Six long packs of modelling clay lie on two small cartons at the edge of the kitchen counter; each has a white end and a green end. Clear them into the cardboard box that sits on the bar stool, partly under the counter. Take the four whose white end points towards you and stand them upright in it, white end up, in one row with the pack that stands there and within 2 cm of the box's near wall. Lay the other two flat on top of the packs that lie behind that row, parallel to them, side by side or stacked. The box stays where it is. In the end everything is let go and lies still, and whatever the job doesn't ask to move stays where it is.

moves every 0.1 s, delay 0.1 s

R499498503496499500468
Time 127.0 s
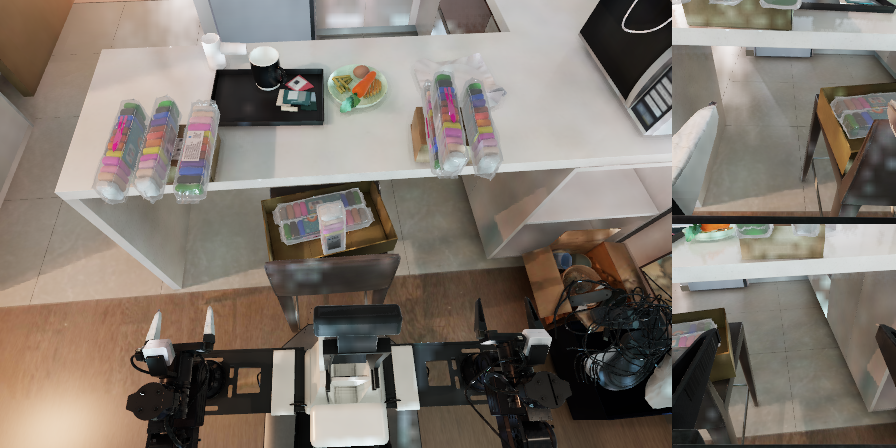C562 R588691309498497600600503502095 L418694304492499600600495508101

R499497506491499500469
R496493514484498500481
R495491520480497500500
R494486530476497499500
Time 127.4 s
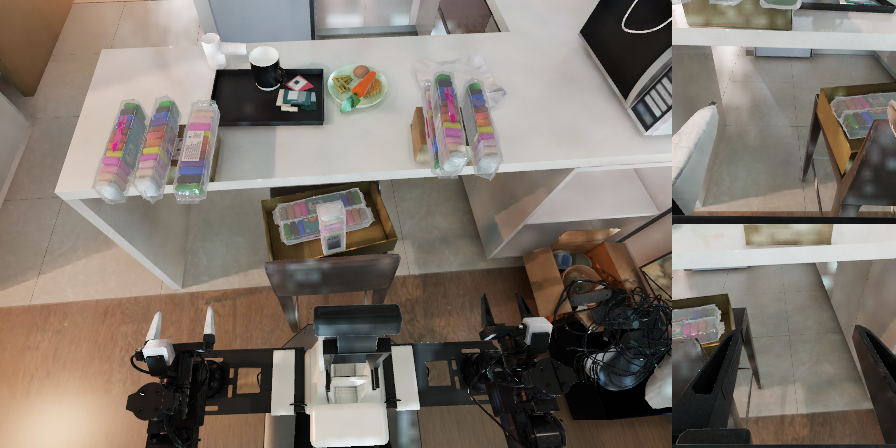C562 R586688313496513599600503504070 L418694304492499600600495508101

R490482538475496499500
R489478547476498499500
R488477552478498498500
R487475557483499498500
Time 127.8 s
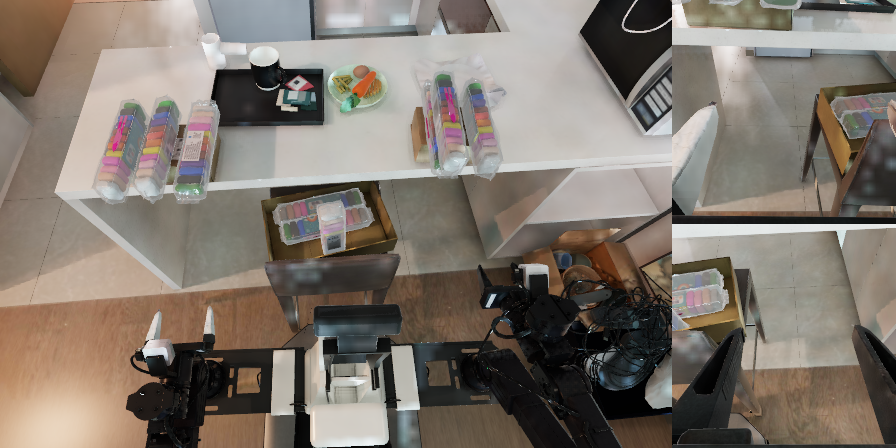C562 R581677331492543590600503508070 L418694304492499600600495508101

R487474559486500499500
R487474560489501499500
R488474560492502499500
R488476560494502499500
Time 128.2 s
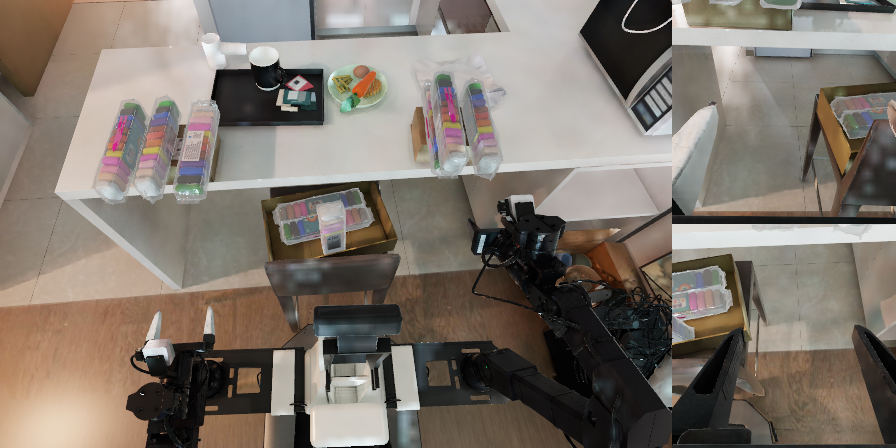C562 R576666353494554584600502506070 L418694304492499600600495508101

R488477559496503499500
R489481556497503499500
R489484554498503499500
R493490544498503499500
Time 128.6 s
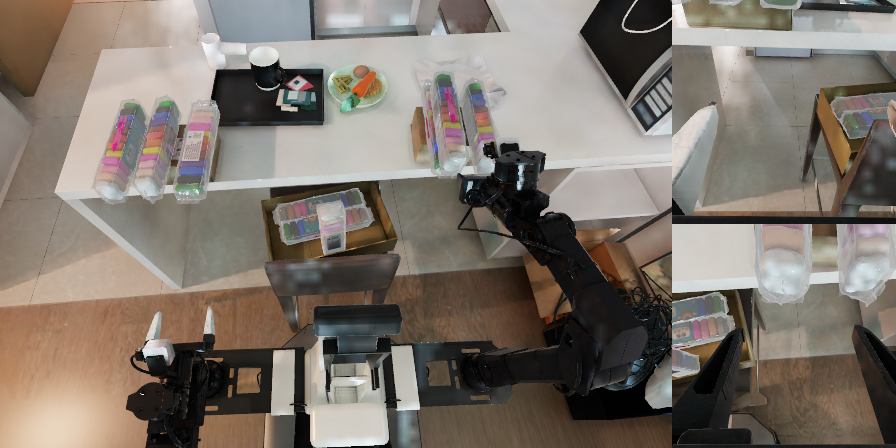C562 R572658372497556583600501502070 L418694304492499600600495508101

R495495535
R498500522499502499500
R500501513
R500501505
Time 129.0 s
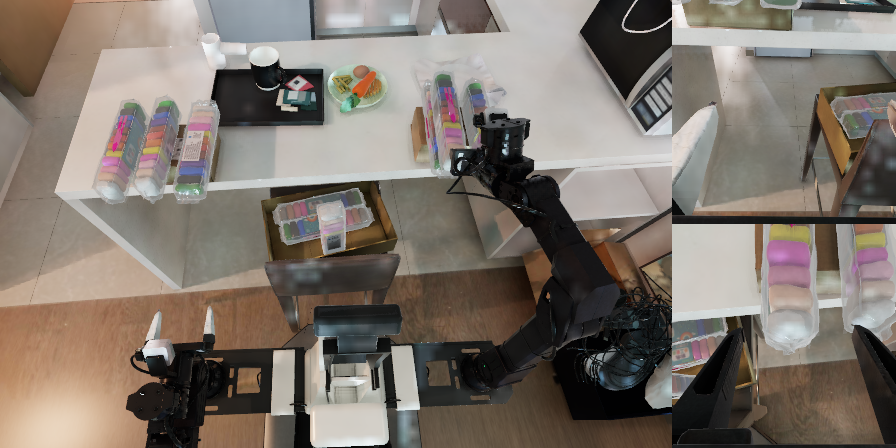C562 R570657381500557582600500500070 L418694304492499600600495508101

hold
hold
hold
hold
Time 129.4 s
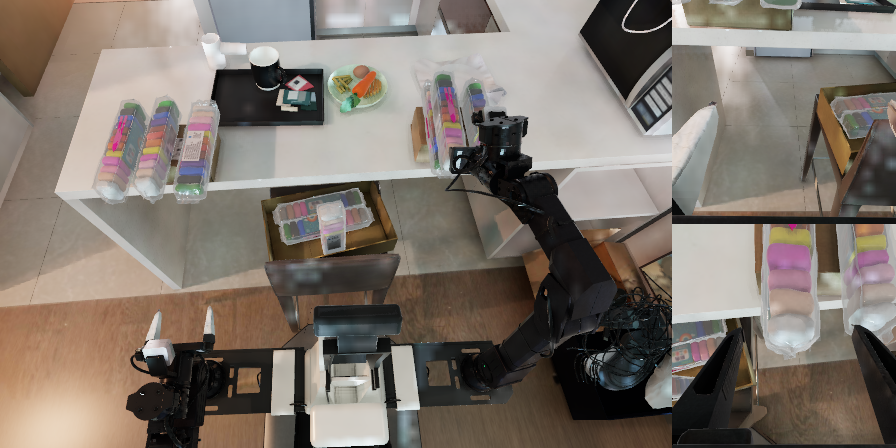C562 R570656382500557582600500500070 L418694304492499600600495508101

R500508504497501500500
R499515508495501500500
R499525515492501500500
R500532519490501500500
R500533521490500500500
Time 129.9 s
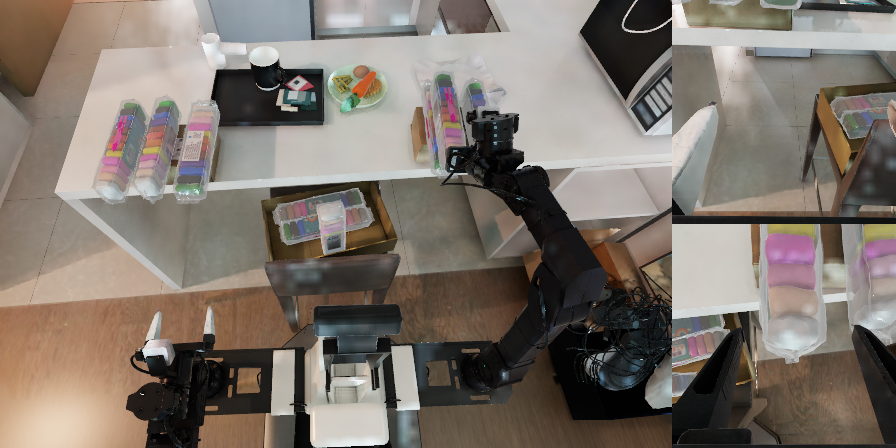C562 R569664386501564577600500499070 L418694304492499600600495508101

R502531521491500500500
R502522516494501500500
R502516512495501500500
R501507506
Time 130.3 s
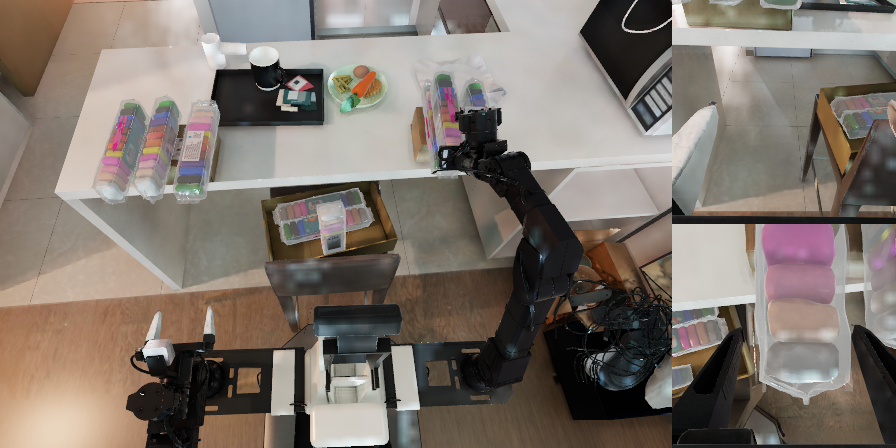C562 R569673392501571570600499499070 L418694304492499600600495508101

R502502503
hold
hold
hold
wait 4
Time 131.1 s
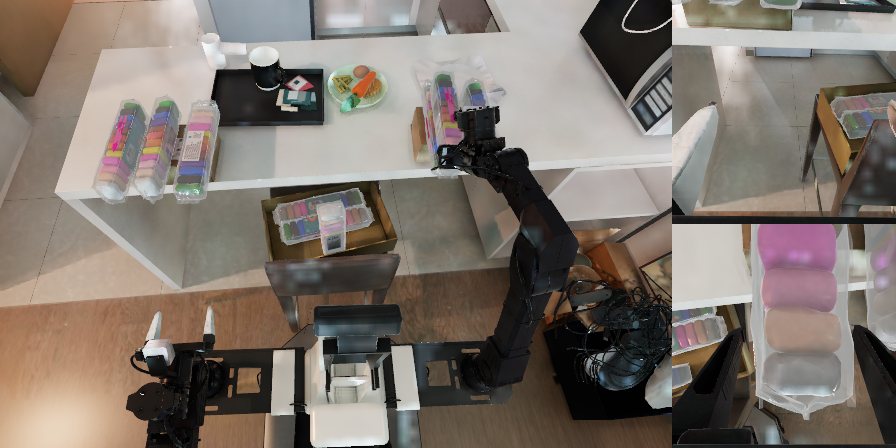C562 R570674393501572570600500498070 L418694304492499600600495508101

hold
R500500500501499501460
R500501501501499501460
R500501500500500500460
R500501500500499500460
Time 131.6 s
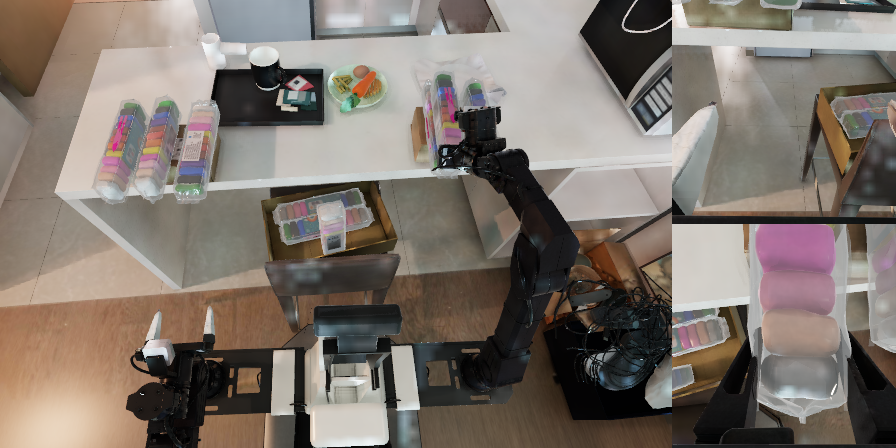C562 R569674393500571570600501499042 L418694304492499600600495508101

R499501501500499500460
R499501501500499500460
R500494498500499500460
R500487496500500500460
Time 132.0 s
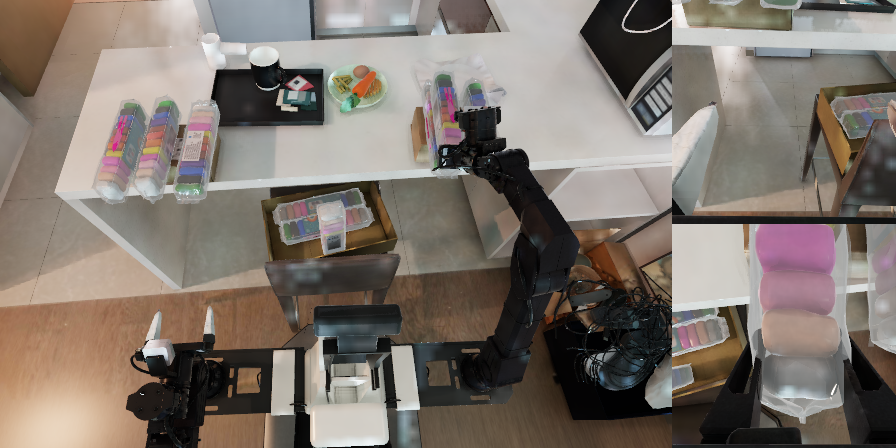C562 R570674393500572570600500499041 L418694304492499600600495508101

R500479494
R500472494
R499473497503500501490
R499476500505500501490
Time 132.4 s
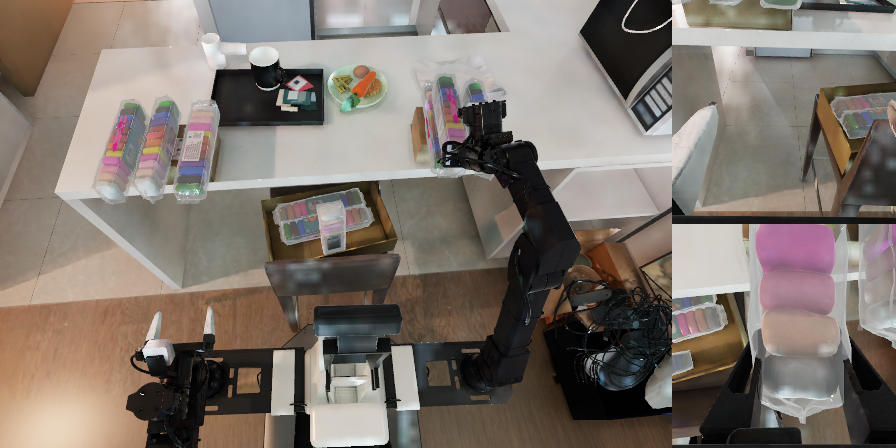C562 R570667389501574567600500499041 L418694304492499600600495508101

R499486501504500501490
R499492502
R499494502
R499494502
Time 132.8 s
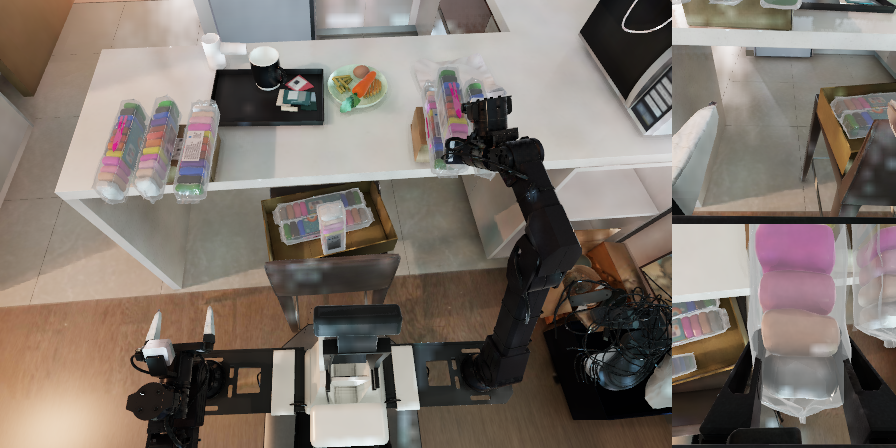C562 R570665389501573568600500499041 L418694304492499600600495508101

R499494503
R499493503
R499494502
R499495502
R500497500
R500498500
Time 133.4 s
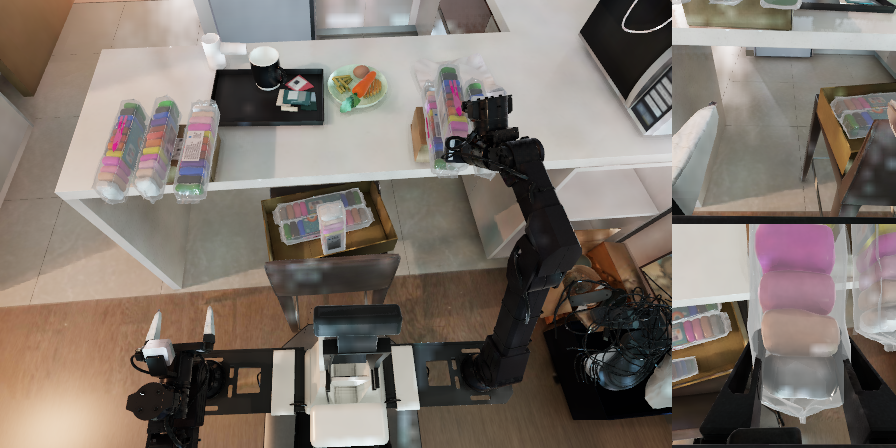C562 R570664390500572569600500499041 L418694304492499600600495508101

hold
hold
hold
R500498497500497497490 L499500503496499500465
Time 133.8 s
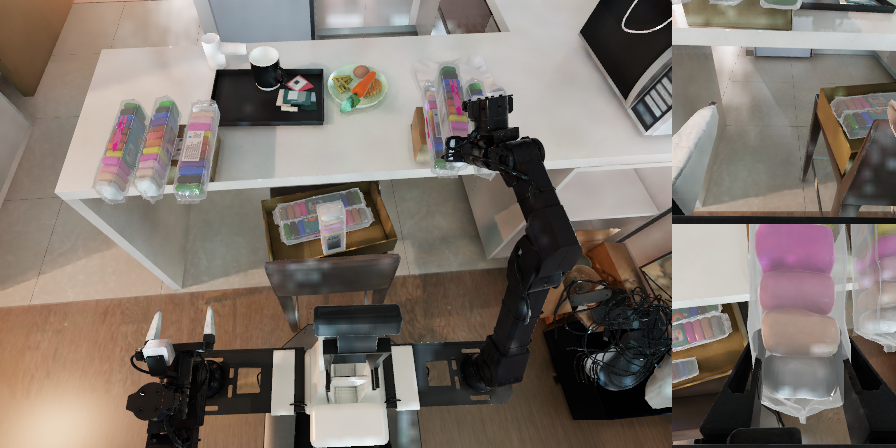C562 R570664390500572570600500499041 L418694304492499600600495508101

R500497495499494493490 L497499505491498500465
R501496490499489486490 L493497511485495500478
R501494488499486481490 L491495515481493499495
R500493486499483478490 L486493524476492499500
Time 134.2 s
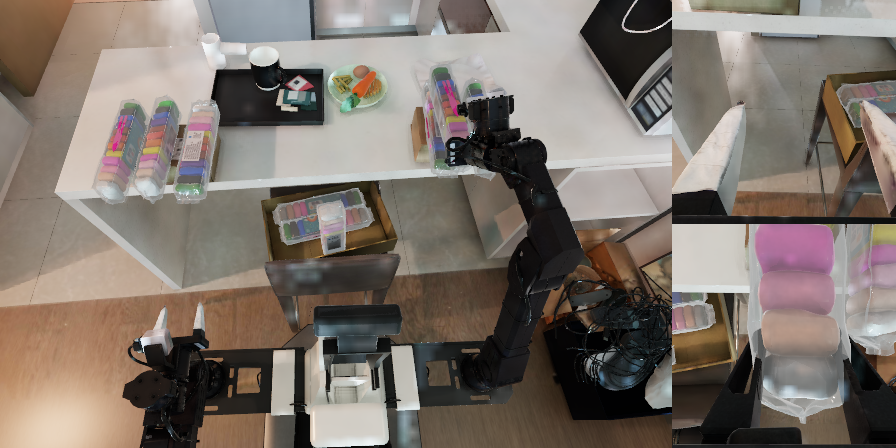C562 R571662387503572570598483514041 L417693307487515598599496514067

R500492485498481475490 L481489531475491498500
R499493485498480474490 L479487540476495498500
R499493487498479475490 L478485546478497498500
R497493489498479475490 L472483551482497498500
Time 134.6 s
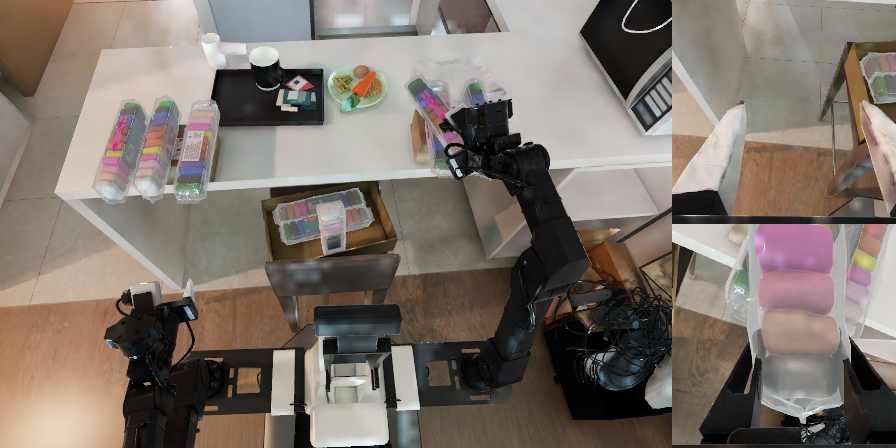C562 R571659382509570571572446544041 L408686323480546587597500522067

R497493490498480475490 L473481556486501498500
R494495490497479475490 L472481558490503498500
R493496491497479475490 L471481559492504499500
R491497493497478475490 L472483559494505499500
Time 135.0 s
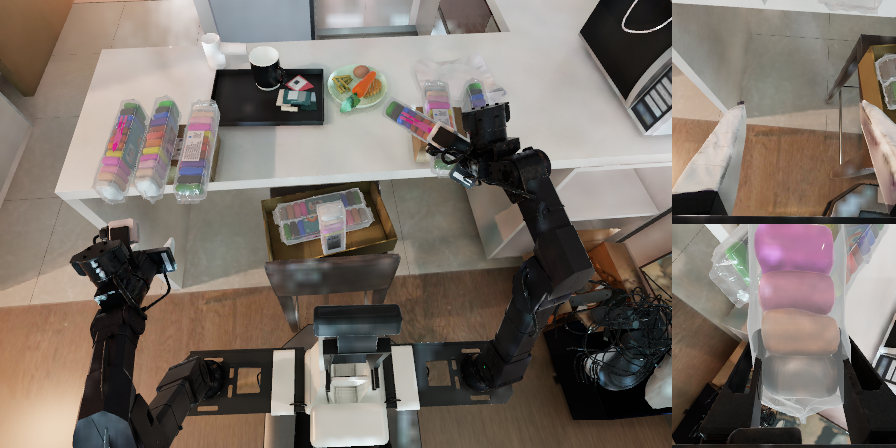C562 R569656379511568573537429560041 L398678342484555582598501518067

R489497494497478476490 L473483559497507499500
R486498495498478476490 L474486556498507499500
R484500496498477476490 L475489553499506500500
R481502497497477477490 L481495543499506500500
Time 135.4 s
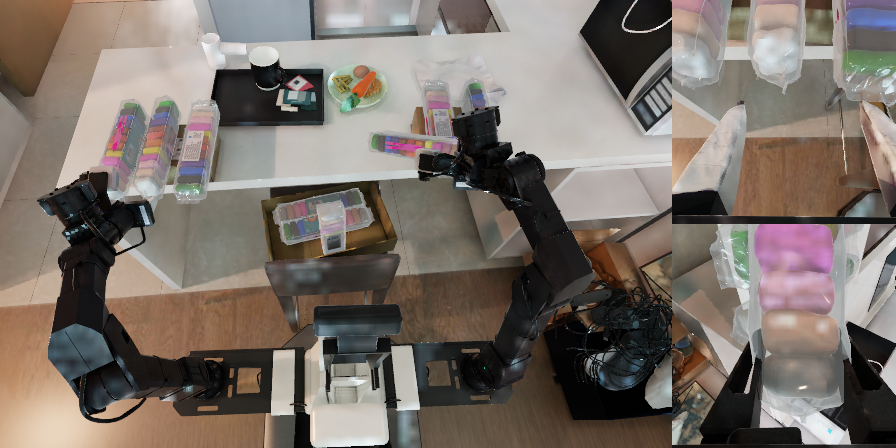C562 R563655377509565575482427566041 L388670365494557582600501507067

R479503499497477477490 L486499535499505499500
R476507501497476477490 L492502522499503498500
R474510503497476476490 L495502513500503499500
R471516505497476476490 L498503505
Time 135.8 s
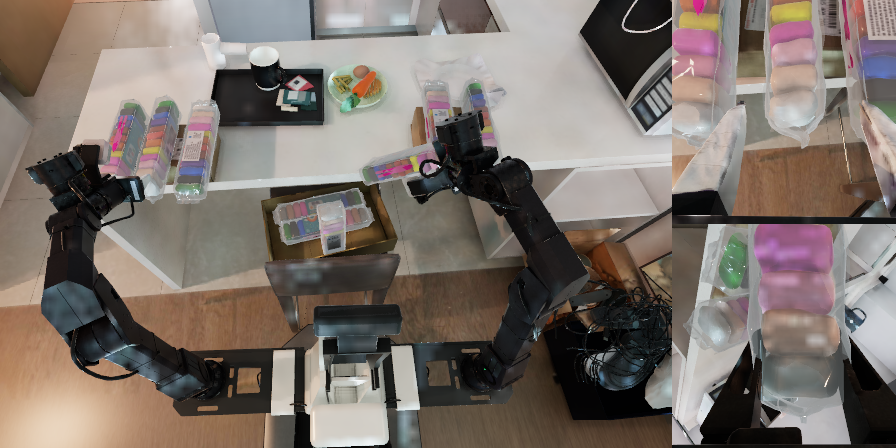C562 R555655376505564577443438555041 L385671373499557582600500502067

R469521507496476476490 L498501501
R466526508496476477490
R465530509496476477490
R463535508496476477490
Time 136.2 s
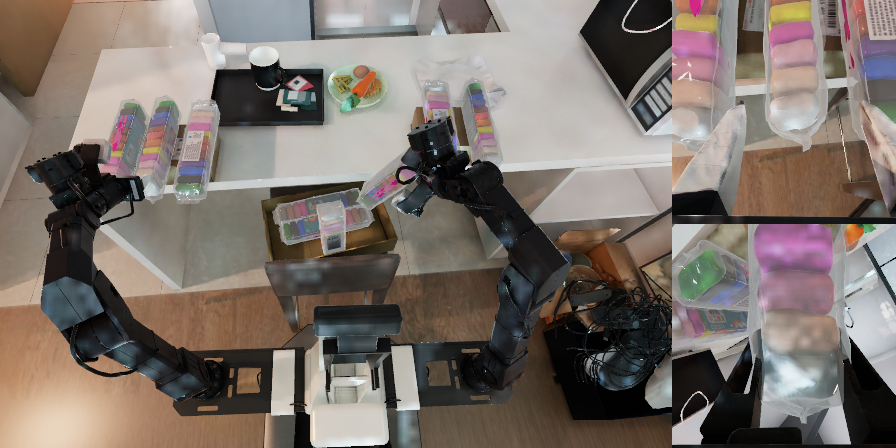C562 R542661379499564577411463529041 L385671373499557582600500502067

R462539508496476477490
R463544506496476479490
R464546503496478481490
R469546500496482486490
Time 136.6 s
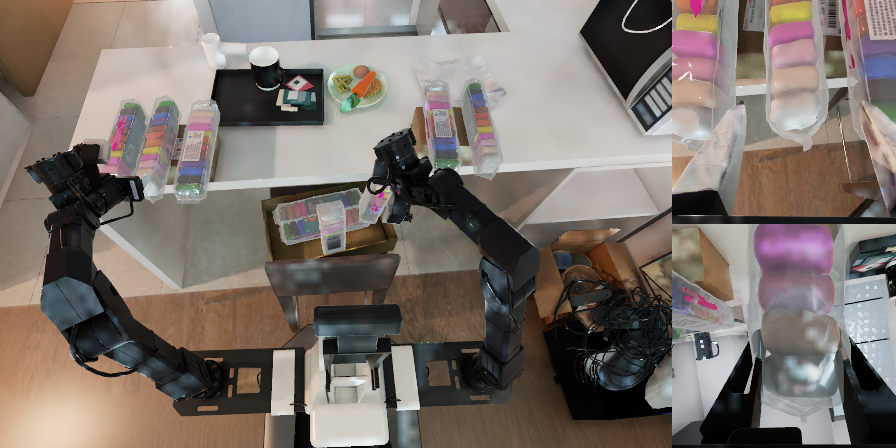C562 R526676381491567574400493494041 L385671373499557582600500502067

R472546498496484489490
R478544497497487493490
R481543495497490496490
R489542495497494497490
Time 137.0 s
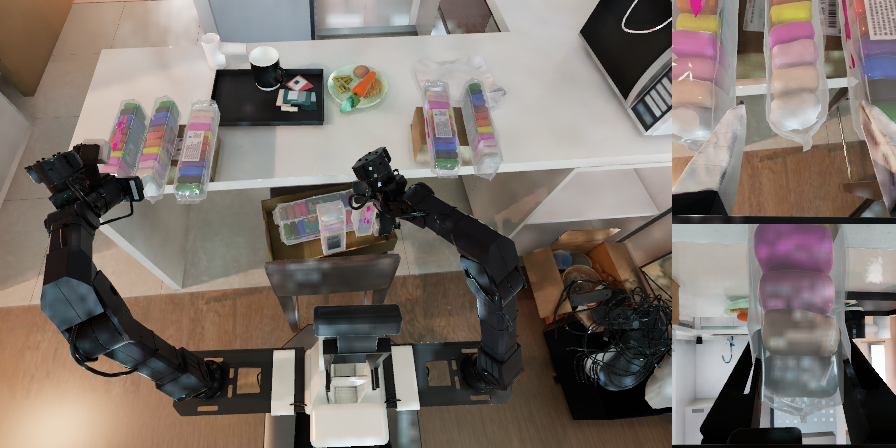C562 R517690380483568571403499477041 L385671373499557582600500502067

R496542495497497497490
R502539495498499497490
R503537495
R502534495
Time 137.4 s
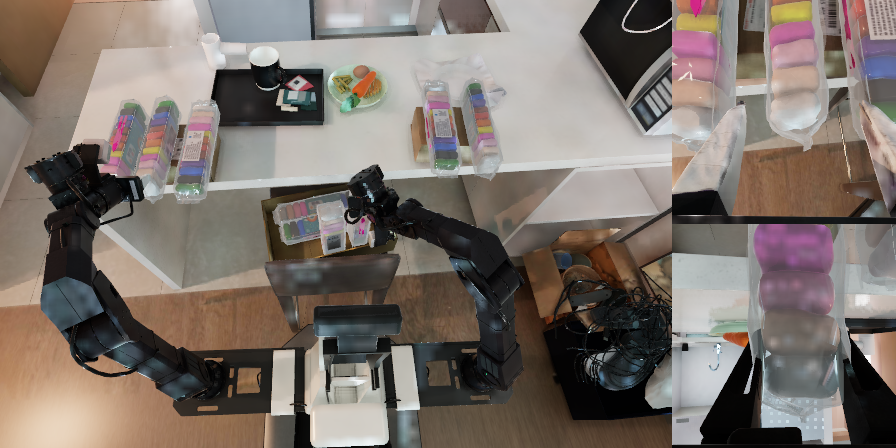C562 R517702378482569570403500475041 L385671373499557582600500502067

R502532495
R502530495499500499490
R502529496
R502526497
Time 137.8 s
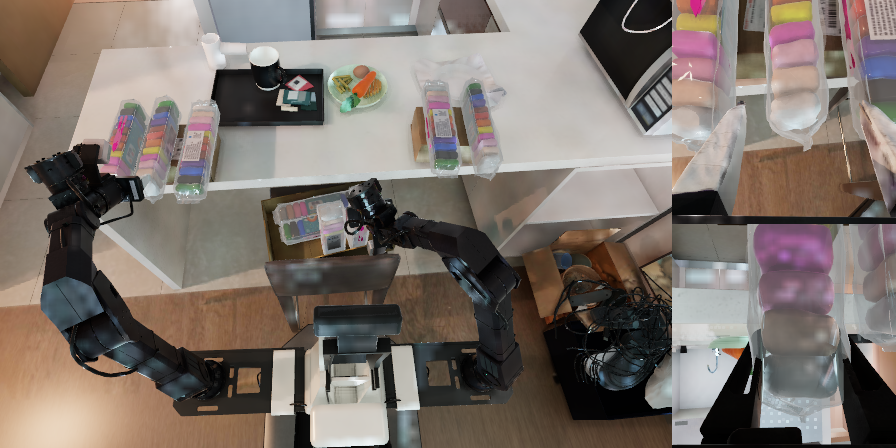C562 R517710377481568571403500475041 L385671373499557582600500502067

R502525497
R501520498
R501517499500501499490
R501511500
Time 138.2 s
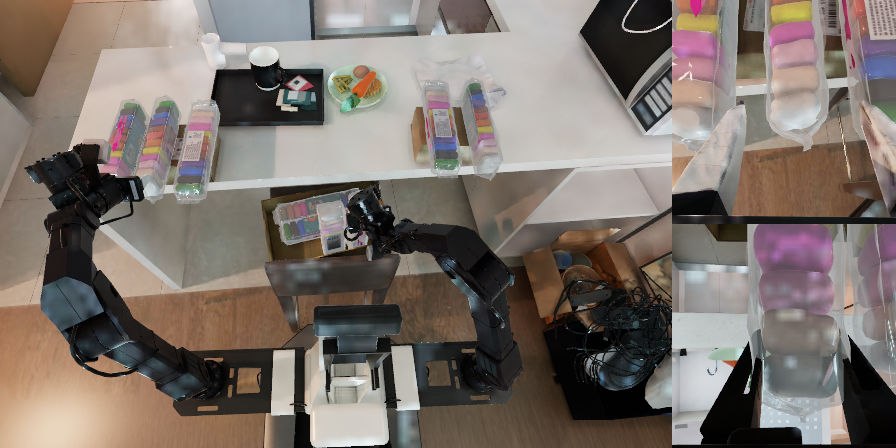C562 R516716377481568571403499475041 L385671373499557582600500502067

R501509498
R502507498
R502506498
R502506499
R502506499
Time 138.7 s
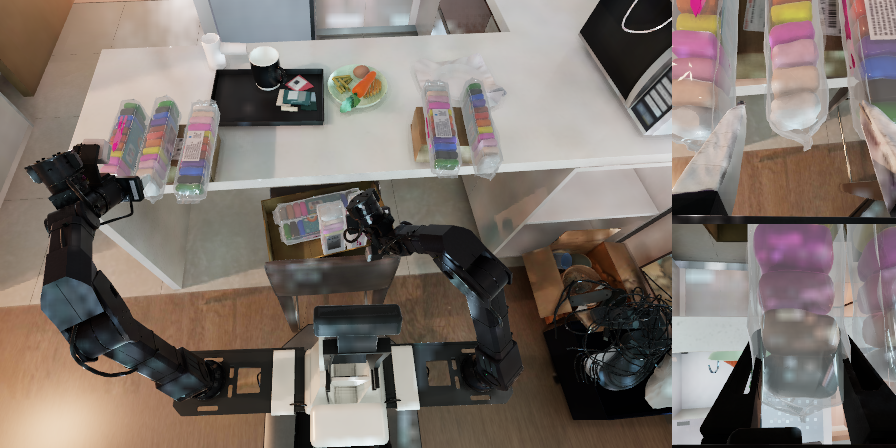C562 R516716377481567572403499476041 L385671373499557582600500502067

R502505499
R501503499
R501503499
R501503499
R501502499
hold
R501501500499500499517 L500506503496499500500
R501501500499500499517 L501513506493499500500
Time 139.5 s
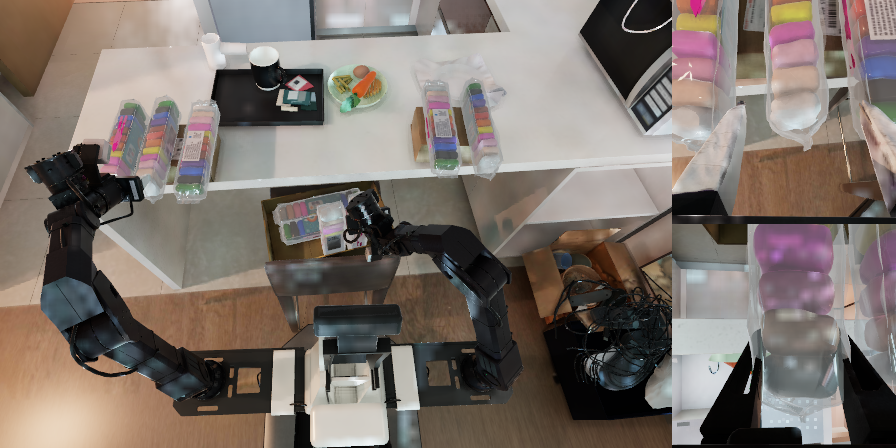C562 R516717377482568571403500476042 L384671373498559581600500502067

R500500500500500500514 L502523514490500500500
L503530519487500500500
L502532522487500500500
L502530522488501500500
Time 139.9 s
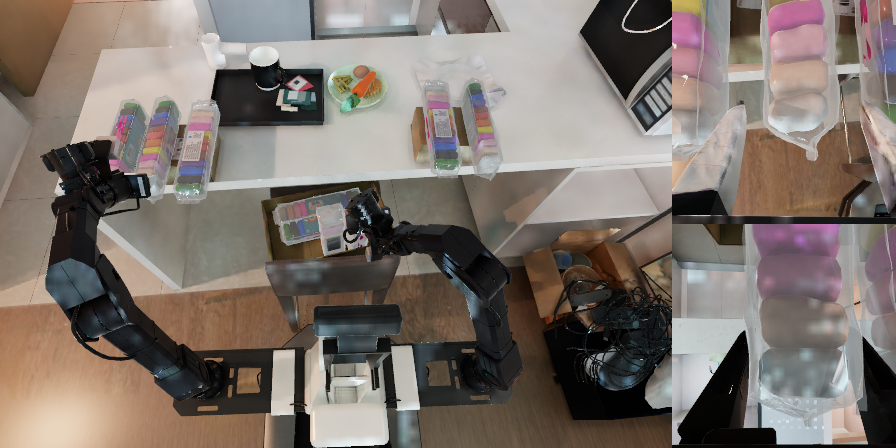C562 R516717377482568571403500476056 L385681379498570571600500503067

L501522516491501500500
L501516512494500500500
L500508506497500500500
L501502503
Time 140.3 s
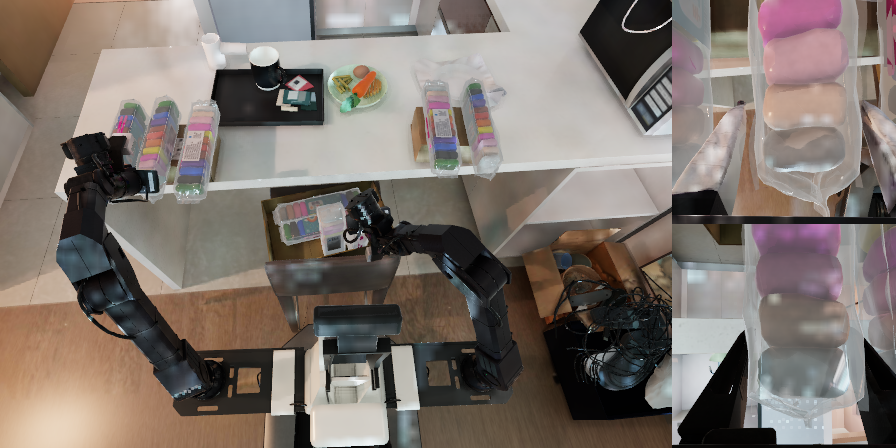C562 R516717377482568571403500476056 L385688383499577564600500502067

hold
hold
hold
L501499501500500500460
L501500502500500500460
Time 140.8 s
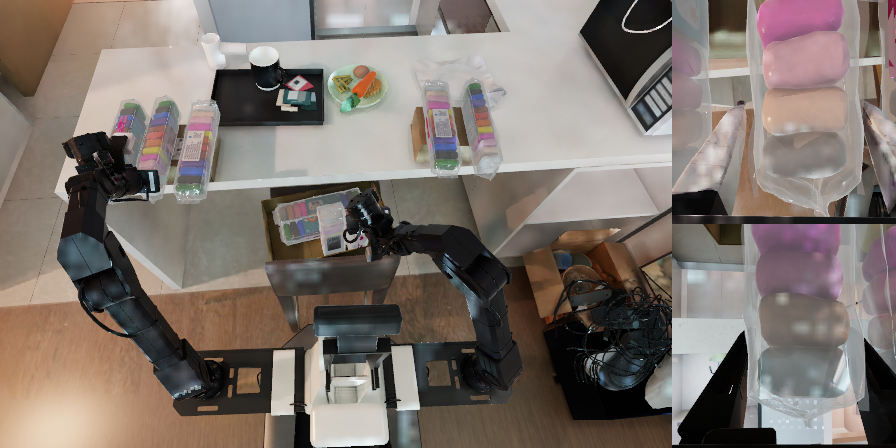C562 R516717377482568571403500476056 L385688383499577564600500502053

L501500502500500500460
L500501501500500500460
L500501501499500500460
L500501501499500500460
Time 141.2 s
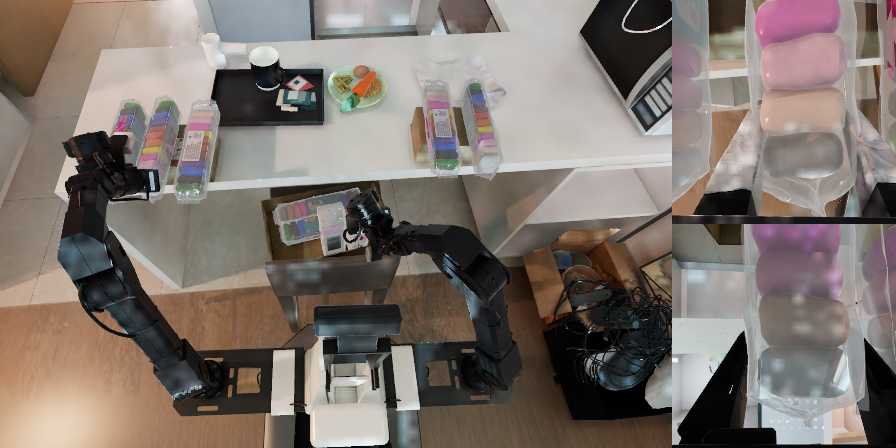C562 R516717377482568571403500476056 L385688384499577564600500502043

L501494499500500500460
L501488496
L501478494
L500471492
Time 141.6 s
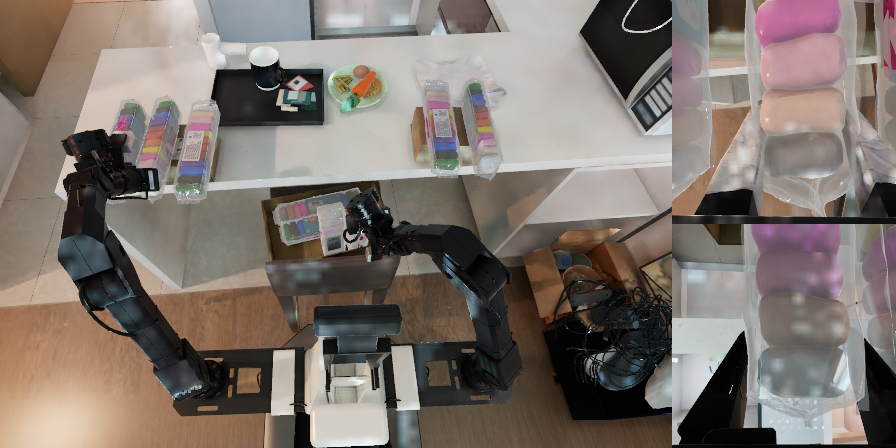C562 R516717377482568571403500476056 L386685381500579561600499502042

L499473494
L498477498503500501490
L498485499
L498491501
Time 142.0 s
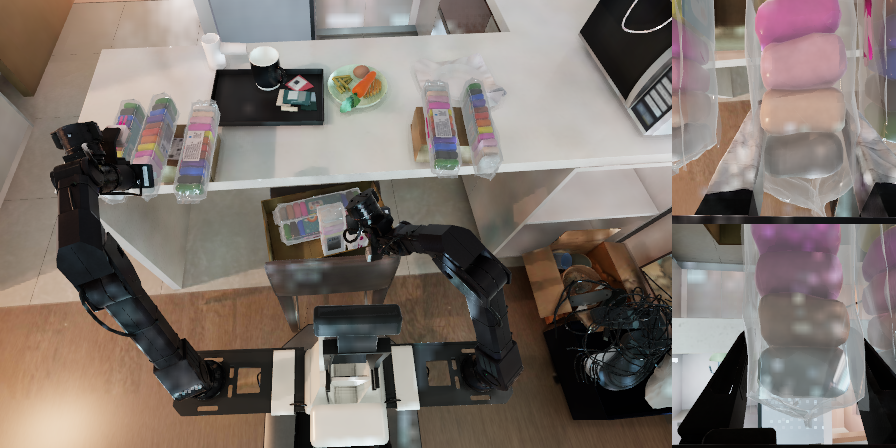C562 R516717377482568571403500476056 L386679380499579562600499503042

L498495501
L498495501
L498495501
L499495501
L499495501
L499495501
L499496501
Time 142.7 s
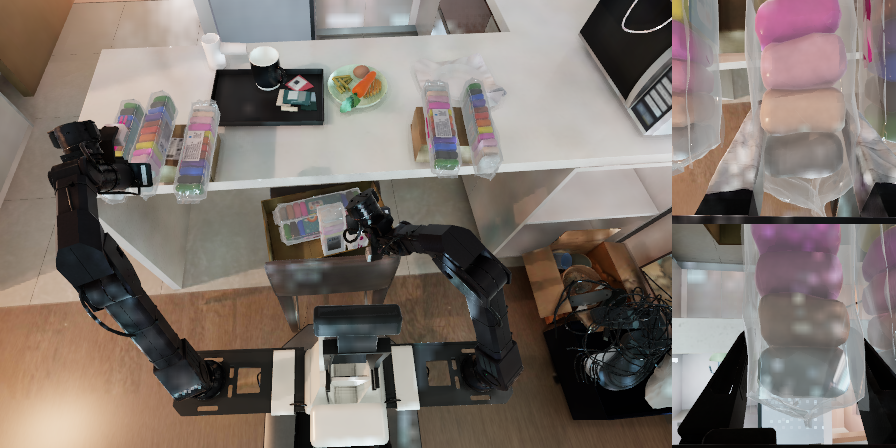C562 R516717377482568571403500476056 L385678380499578563600499502042

L500498500
hold
hold
hold
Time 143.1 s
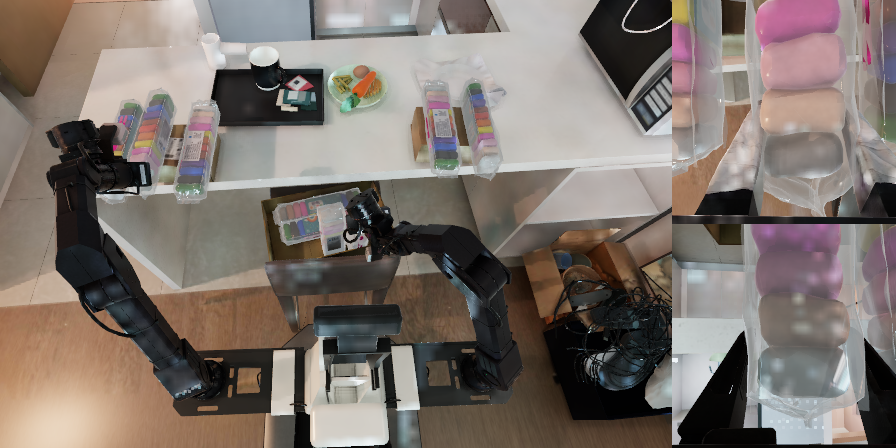C562 R516717377482568571403500476056 L385678380499578563600500503042

hold
R501494496 L501494498501502504490
R502489491 L503487496502504509490
R502484488 L507476492504507516490
R502482487 L512469490505510521490
R503481487 L518467487504513524490
